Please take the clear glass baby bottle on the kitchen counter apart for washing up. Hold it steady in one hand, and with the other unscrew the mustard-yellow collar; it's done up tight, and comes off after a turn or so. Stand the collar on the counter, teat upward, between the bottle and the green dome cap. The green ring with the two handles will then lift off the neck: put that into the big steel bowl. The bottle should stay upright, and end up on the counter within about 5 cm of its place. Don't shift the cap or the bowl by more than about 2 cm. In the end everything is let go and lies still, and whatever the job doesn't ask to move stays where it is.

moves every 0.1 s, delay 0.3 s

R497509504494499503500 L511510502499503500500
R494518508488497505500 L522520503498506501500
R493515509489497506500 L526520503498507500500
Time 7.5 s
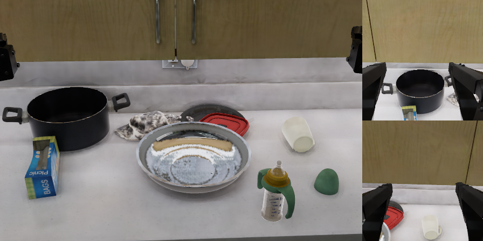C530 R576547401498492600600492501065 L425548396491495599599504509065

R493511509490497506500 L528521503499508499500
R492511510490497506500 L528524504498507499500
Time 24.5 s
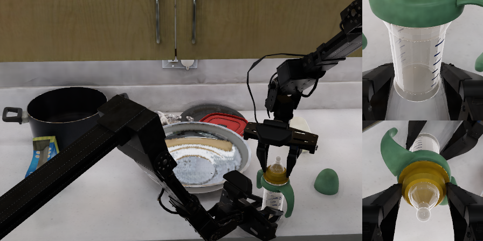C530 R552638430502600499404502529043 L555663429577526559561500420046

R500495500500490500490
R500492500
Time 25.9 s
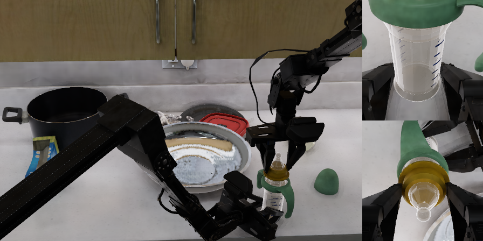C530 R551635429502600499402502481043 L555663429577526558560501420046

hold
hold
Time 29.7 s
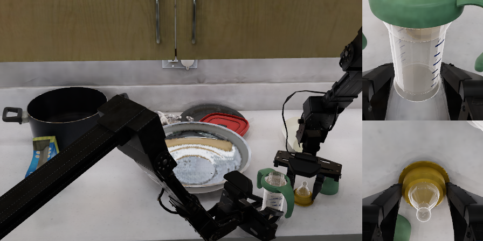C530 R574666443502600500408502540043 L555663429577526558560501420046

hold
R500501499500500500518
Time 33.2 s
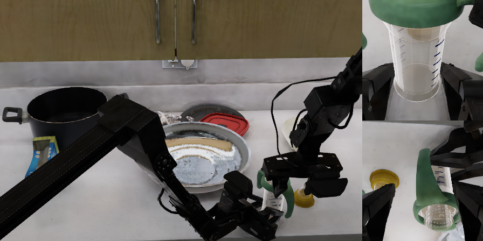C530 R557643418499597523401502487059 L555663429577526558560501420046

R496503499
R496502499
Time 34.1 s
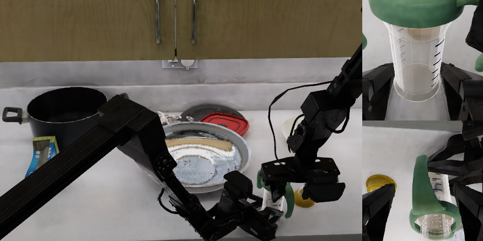C530 R556646417499597522401502486059 L555663429577526558560501420046

R500500500500500500460
R501501499499500500460
R501500499500500500460
R500500499500500500473
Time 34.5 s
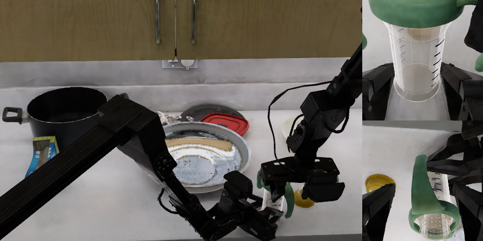C530 R556646417499597522401502486053 L555663429577526558560501420046

R501500499500500500477
R500500499500500500477
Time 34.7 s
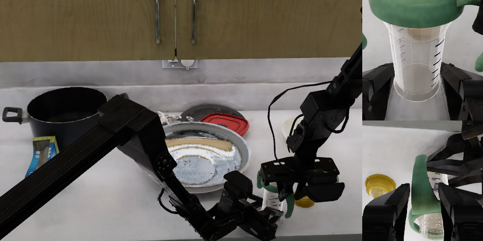C530 R556646417499597522401502486025 L555663429577526558560501420046

R500500499500500500477
R500491499
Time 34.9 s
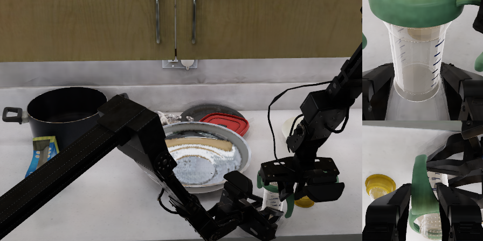C530 R556646417499597522401502486024 L555663429577526558560501420046

R500481499
R501467500
R500458501
R500465502
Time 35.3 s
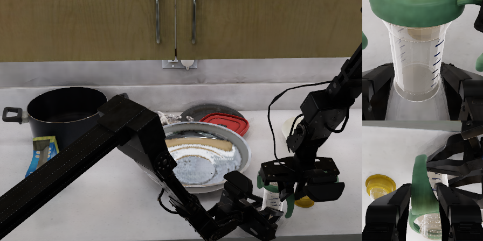C530 R556645417499598522401502486024 L555663429577526558560501420046

R496464506 L501499500500500500514
R493461510 L500499500500500500512
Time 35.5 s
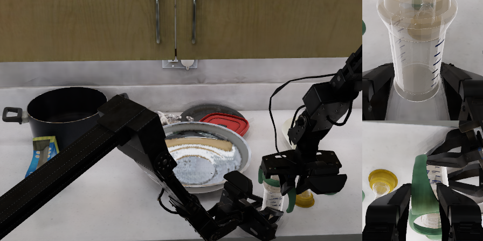C530 R556640417499598521401502486024 L555663429577526558560501420046

R491456513 L500500500500500500510
R483467520 L501497500
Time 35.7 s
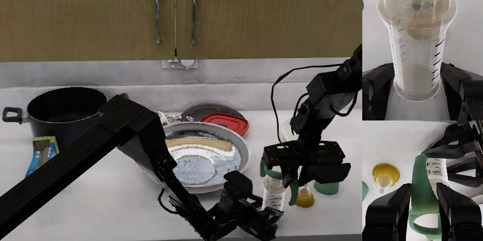C530 R557635416499598521401502487024 L555663429577526558560501420046

R475477527 L500497501
R471483530
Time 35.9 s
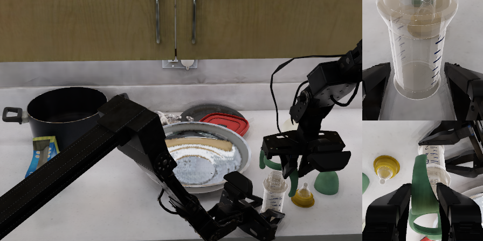C530 R556629417500598521401502486024 L555663428577526558560501420056

R471494530 L495497496
R472499531 L490494493
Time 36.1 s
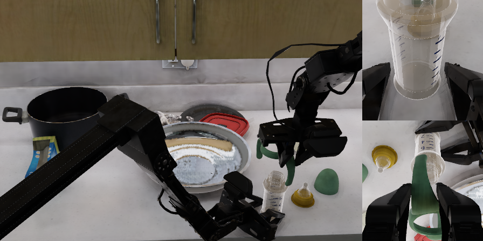C530 R553623421499598521401502486024 L555663428577526558560501420056

R471501532 L487492491
R470502532 L482485489
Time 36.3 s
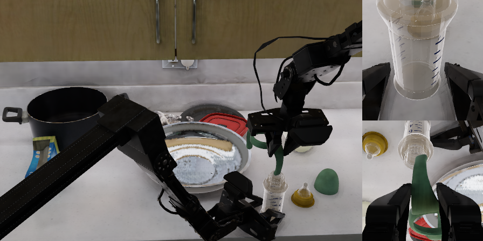C530 R547621425499598522401502486024 L555663428577526558560501420056

R469501533 L477479487
R470501533 L474480486
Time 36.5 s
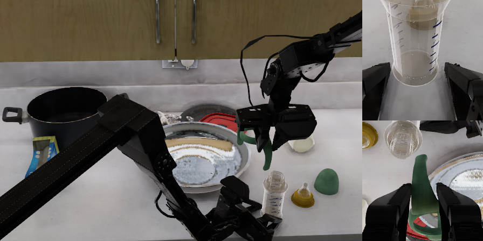C530 R542622430499598522401502486024 L553665426577527558560500420056

R470504532 L472477487
R470507531 L470476485
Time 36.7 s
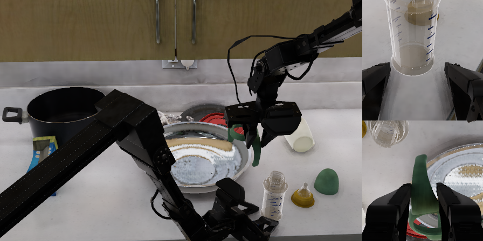C530 R537623435499598522401502486023 L550664422577527557559500420056

R471508530 L470474486
R473513529 L475476488
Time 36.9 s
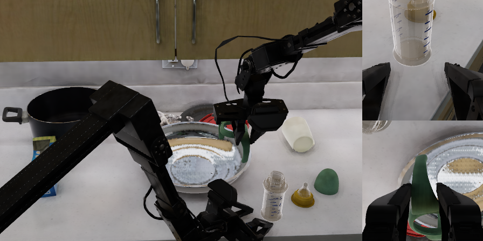C530 R532624440499598522401502486023 L545662419577527557559500420056

R475518527 L479477489
R477520526 L481480490
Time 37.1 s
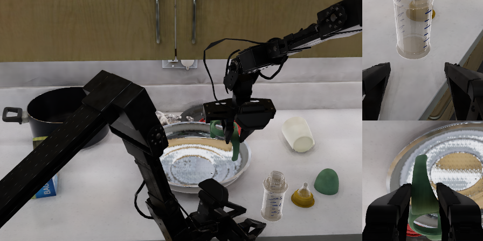C530 R527627445500598521401503486023 L541658416577527557560500420056

R480524522 L488485495
R483526518 L493491499
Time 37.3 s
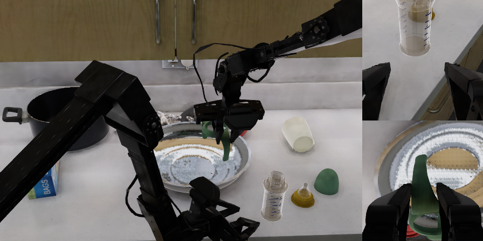C530 R522630449500598521401503486023 L537655413577526558560500420056

R487525516 L496495501
R491512512 L497495501
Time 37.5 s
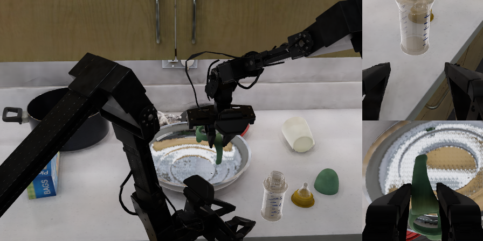C530 R519636452500598521401503486023 L534653411577526558560500420056

R493509510 L498497501
R494508509 L498498502
